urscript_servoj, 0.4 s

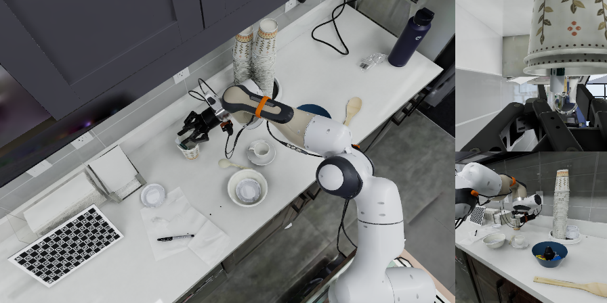R joints -35 60 47 -71 31 124 -103, 806 115 144, 24 88 -41, -97 26 -1, 37. Camera 202 323 1241, 36 -25 -90, -63 -77 -5
servoj([-0.6156, 1.0508, 0.8266, -1.2378, 0.5463, 2.1682, -1.7997])
rq_move(148)

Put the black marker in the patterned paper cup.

servoj([-0.6640, 0.8481, 0.8223, -1.4155, 0.5464, 2.1900, -1.6918])
rq_move(173)
